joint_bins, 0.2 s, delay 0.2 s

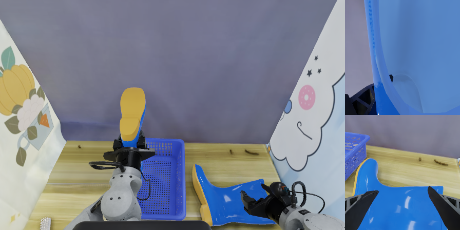R joints -119 -79 125 -134 -5 49 50, 360 -308 165, 78 19 -59, 24 -97 1, 82. L joints 84 -64 -49 -126 152 -15 -55, 486 91 303, 100 4 1, -4 99 -11, 42. Camera 25 -23 785, 75 -2 -67, 0 -100 3

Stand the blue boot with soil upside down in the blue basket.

128 128 128 128 128 128 128 255 133 130 134 153 137 158 138 0
